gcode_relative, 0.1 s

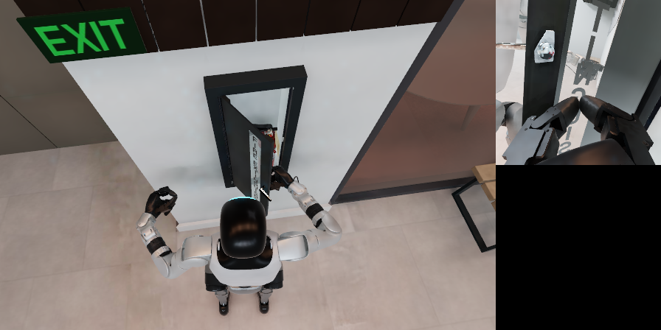R 281 -57 940, -32 95 2, 93 31 22, 0, tips -10 85 128, -8 91 124, -48 46 59. L 235 258 925, 14 -97 19, 99 15 -1, 0, tips -1 80 121, 1 86 128, 45 45 60. Camera -199 -20 1946, 48 1 -87, -2 -100 -2

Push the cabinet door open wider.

T1 G91 G1 X-0.6 Y5.6 Z0.1 A-0.3 B1.3 C-0.5 S0.0
